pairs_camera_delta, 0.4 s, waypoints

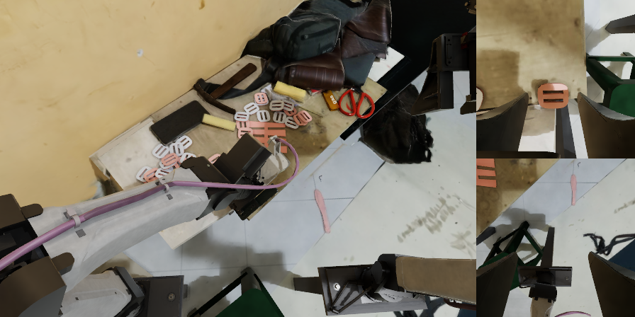R 343 -88 410, -7 -2 100, 100 -4 7, 87. L 13 93 605, 37 13 92, 59 73 -35, 61. Camera 619, 3 -45 -89

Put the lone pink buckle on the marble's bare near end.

R: position x=+0 y=+0 z=+0 | L: position x=-12 y=+15 z=+18 rotation rx=-2.8 ry=-3.6 rz=+1.2 grip=+1
